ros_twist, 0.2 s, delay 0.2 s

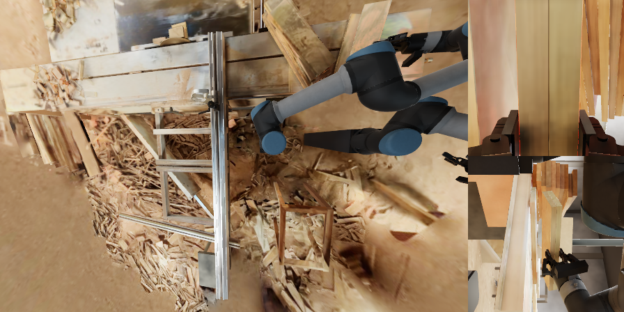R -71 -643 48, 57 82 0, 0 0 100, 85. L 463 -223 79, 19 94 -29, 6 29 96, 32. Camera 31 325 955, -13 18 -97, -1 -98 -18

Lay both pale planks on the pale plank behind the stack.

right_twist: {linear: {x: 0.000, y: 0.000, z: 0.000}, angular: {x: 0.00, y: 0.00, z: 0.00}}
right_gripper: {position: 0.085}
left_twist: {linear: {x: 0.001, y: -0.002, z: -0.001}, angular: {x: 0.00, y: 0.00, z: 0.00}}
left_gripper: {position: 0.046}
